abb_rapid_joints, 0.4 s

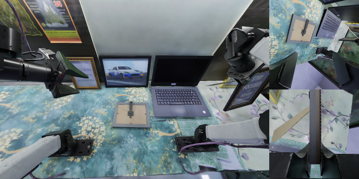R joints -17 78 75 -65 54 39, 213 -505 247, -2 -84 -54, -92 -20 33, 14. L joints 7 53 69 -72 35 -36, 182 215 280, 52 -52 -68, 30 -63 72, 80. Camera -72 11 555, 63 -3 -78, -3 -100 1
T_ROB_R: MoveAbsJ [-16.6,77.8,75.5,-65.0,54.4,39.4], vmax, fine, tool0;
T_ROB_R: g_MoveTo 14.5;
T_ROB_L: MoveAbsJ [6.7,53.3,69.2,-71.9,35.3,-35.9], vmax, fine, tool0;
T_ROB_L: g_MoveTo 79.6;

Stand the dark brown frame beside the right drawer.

T_ROB_R: MoveAbsJ [-25.2,90.3,82.9,-63.6,55.9,39.2], vmax, fine, tool0;
T_ROB_R: g_MoveTo 0.0;
T_ROB_L: MoveAbsJ [6.4,54.8,69.1,-73.8,34.1,-35.4], vmax, fine, tool0;
T_ROB_L: g_MoveTo 80.1;
